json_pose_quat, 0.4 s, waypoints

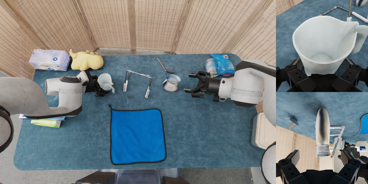R 593 -230 143, 30 84 -45, -94 34 0, 85. L 598 237 25, 37 -65 -67, -83 -55 8, 85. Camera 241 -3 866, 36 4 -93, 7 -100 -2
{"right": {"position": [0.593, -0.230, 0.143], "rotation": [0.428, -0.489, 0.696, 0.304], "gripper": 0.085}, "left": {"position": [0.598, 0.237, 0.025], "rotation": [0.223, 0.813, -0.418, 0.339], "gripper": 0.085}}

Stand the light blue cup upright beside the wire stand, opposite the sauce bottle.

{"left": {"position": [0.598, 0.242, 0.035], "rotation": [0.224, 0.811, -0.419, 0.342]}}
